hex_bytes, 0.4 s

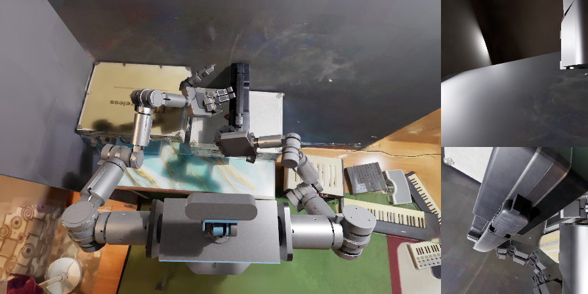R 94 1046 447, 20 43 88, 92 22 -32, 74, tips -105 -8 162, -150 -117 146, -118 -129 149, -51 -80 43, -35 -101 42. L 4 875 604, 76 -61 22, 64 69 -34, 163, tips -106 7 160, -201 184 115, -177 206 115, -47 84 41, -28 104 41. Camera 1482, 1 94 34, 100 -1 0

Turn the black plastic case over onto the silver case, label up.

7EA7D980C7C77FA85EA1980D7FE7FF8008008008008008008008008008008008007EB82280C7E58217F308F800800800800800800800800800800800800800800800
